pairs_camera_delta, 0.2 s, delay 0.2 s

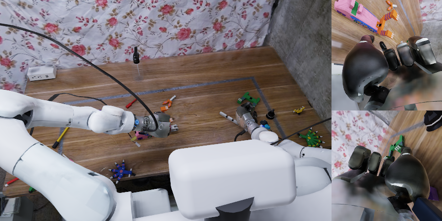R 418 -1 1315, 58 -34 74, 78 49 -39, 33, tips 1 -150 239, 2 -191 240, 9 -149 145, 31 -152 139, 49 -153 126. L -33 79 1104, -9 5 99, 98 -17 9, 21, tips -31 156 225, -30 185 221, -17 158 128, 3 162 122, 21 171 111. Camera 1060, 0 -62 -78

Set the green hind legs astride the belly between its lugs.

R: position x=+12 y=-10 z=+15 rotation rx=+0.3 ry=+0.0 rz=+0.2 grip=+2 thumb thumb_x=+0 thumb_y=+0 thumb_z=+0 index index_x=+0 index_y=+1 index_z=+0 | L: rotation rx=+0.0 ry=+0.1 rz=+0.0 grip=+3 thumb thumb_x=+0 thumb_y=+1 thumb_z=+0 index index_x=+0 index_y=-1 index_z=+0
